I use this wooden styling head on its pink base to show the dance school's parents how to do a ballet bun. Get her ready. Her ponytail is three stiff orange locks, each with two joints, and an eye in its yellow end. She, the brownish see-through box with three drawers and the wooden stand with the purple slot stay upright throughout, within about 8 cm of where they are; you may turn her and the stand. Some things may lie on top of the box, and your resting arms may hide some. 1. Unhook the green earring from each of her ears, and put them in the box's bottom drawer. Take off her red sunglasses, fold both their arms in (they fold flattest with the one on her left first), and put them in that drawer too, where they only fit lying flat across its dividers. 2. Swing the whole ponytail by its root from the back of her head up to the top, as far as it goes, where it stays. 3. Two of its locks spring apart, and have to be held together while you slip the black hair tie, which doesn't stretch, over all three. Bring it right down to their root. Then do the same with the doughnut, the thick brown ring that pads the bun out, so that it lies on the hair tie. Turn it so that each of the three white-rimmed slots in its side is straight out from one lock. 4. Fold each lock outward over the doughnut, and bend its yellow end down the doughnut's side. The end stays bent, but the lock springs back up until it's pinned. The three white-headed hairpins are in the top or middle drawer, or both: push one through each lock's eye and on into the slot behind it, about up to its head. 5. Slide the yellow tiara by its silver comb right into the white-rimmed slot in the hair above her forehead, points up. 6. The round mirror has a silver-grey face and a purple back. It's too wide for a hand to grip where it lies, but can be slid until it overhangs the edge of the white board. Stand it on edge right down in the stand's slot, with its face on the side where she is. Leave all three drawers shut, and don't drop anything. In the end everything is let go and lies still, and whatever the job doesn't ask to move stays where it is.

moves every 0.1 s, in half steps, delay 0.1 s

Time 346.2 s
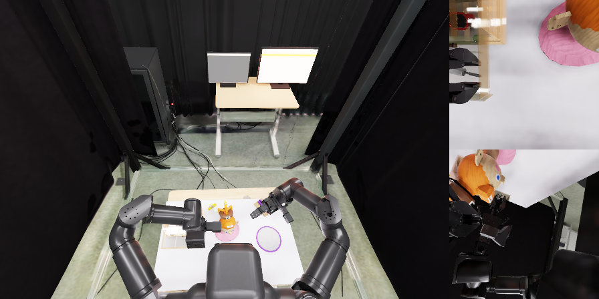C547 R543745359415521452493405471000e611689326 L471786341501600494506494400023e417678322

L500502500500502500495
L499502498500500500490
L500500500500500500491
L500500500500500500492
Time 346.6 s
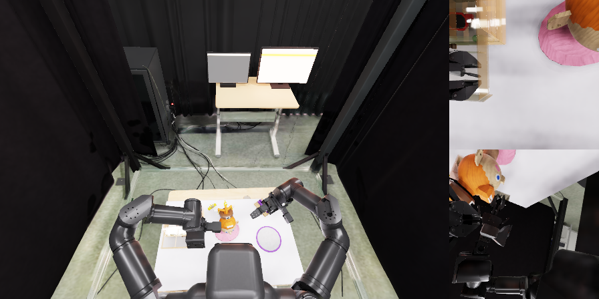C547 R543745359415521452493405471000e611689326 L471786341501600494505494400015e417678322

L499500498500500500494
L500500500500500500495
L498500501500500500495
hold
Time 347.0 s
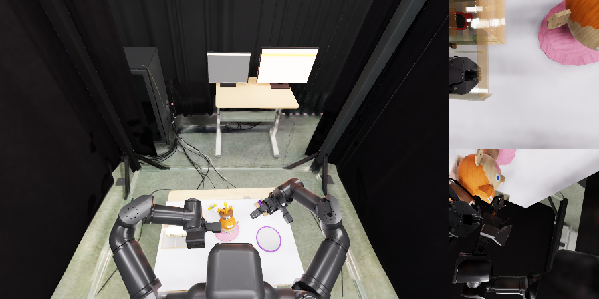C547 R543745359415521452493405471000e611689326 L471786340501600494505494400004e417678322

hold
hold
L500500500500500500505
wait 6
L500500500500500500519
L500500500500500500519
L500500500500500500515
